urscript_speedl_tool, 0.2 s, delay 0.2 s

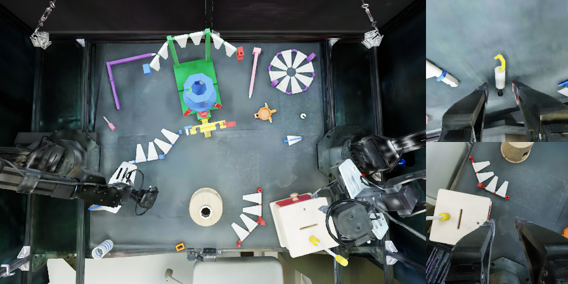R 252 558 -85, -47 85 -24, -45 0 89, 24. L -293 838 -52, -24 97 10, -39 0 -92, 28. Camera 857, 2 100 9, 100 -2 0

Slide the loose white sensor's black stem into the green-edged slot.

speedl(in_tool([0.000, 0.000, 0.000, 0.00, 0.00, 0.00]), a=5) # right
rq_move(155) # right
speedl(in_tool([0.002, -0.001, 0.000, 0.00, 0.00, 0.00]), a=5) # left
rq_move(140) # left
